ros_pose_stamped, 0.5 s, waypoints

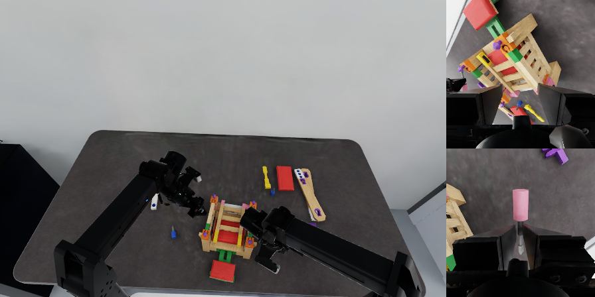R 230 -139 124, 28 -28 -92, -56 -83 8, 8. L 290 120 182, -1 -53 -85, 64 65 -41, 46. Camera -55 41 886, 66 1 -75, 4 -100 2
right_pose: {position: {x: 0.2298, y: -0.1388, z: 0.1242}, orientation: {x: 0.939, y: -0.279, z: 0.179, w: 0.097}}
right_gripper: {position: 0.0076}
left_pose: {position: {x: 0.2896, y: 0.1196, z: 0.1820}, orientation: {x: 0.326, y: 0.905, z: -0.260, w: 0.088}}
left_gripper: {position: 0.0457}

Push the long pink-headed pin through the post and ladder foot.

right_pose: {position: {x: 0.2185, y: -0.1324, z: 0.1397}, orientation: {x: 0.960, y: -0.146, z: 0.210, w: 0.113}}
right_gripper: {position: 0.0000}
left_pose: {position: {x: 0.2660, y: 0.0473, z: 0.1937}, orientation: {x: 0.266, y: 0.899, z: -0.347, w: 0.010}}
left_gripper: {position: 0.0383}
